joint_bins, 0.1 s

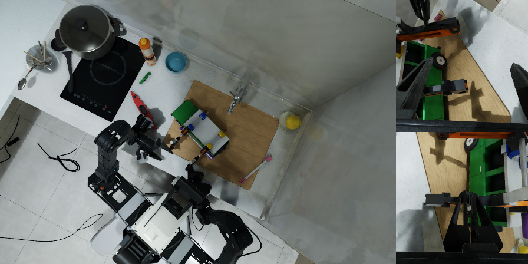R joints 67 105 -39 -58 -20 -73, 257 62 126, 50 72 -48, 73 -6 68, 4. L joints 3 85 -19 -20 -69 129, 222 191 90, 11 -92 -37, -63 23 -75, 92. Camera 237 8 1458, 12 10 -99, 65 -76 1

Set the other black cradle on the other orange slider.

128 130 130 122 127 123 0 128 128 128 128 128 128 254
